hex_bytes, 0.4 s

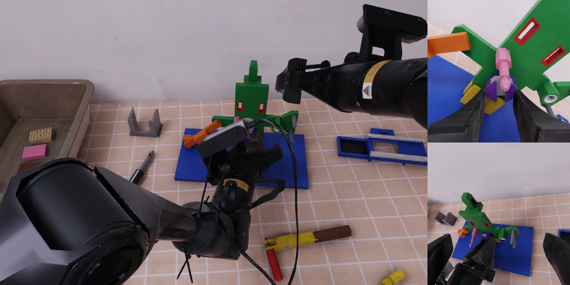R 139 320 404, -28 60 75, 95 28 13, 99. L 54 481 450, 25 20 95, 79 -61 -8, 31. Camera 543, -2 73 68, 100 3 0

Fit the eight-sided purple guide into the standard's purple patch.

80080080080080080000F7FF7FB801855807941CD3
